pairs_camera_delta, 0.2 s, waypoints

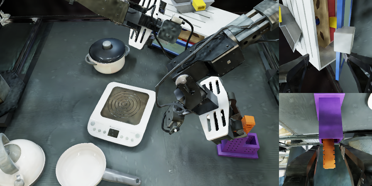R 225 74 521, 69 50 52, 8 -77 63, 37. L 55 -207 704, 47 -11 88, -35 89 30, 62. Camera 559, -2 -63 -77

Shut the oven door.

R: position x=-24 y=-19 z=-13 rotation rx=+0.0 ry=+0.3 rz=+0.9 grip=+1 | L: position x=+14 y=-28 z=+3 rotation rx=+3.1 ry=+2.2 rz=-2.0 grip=+1
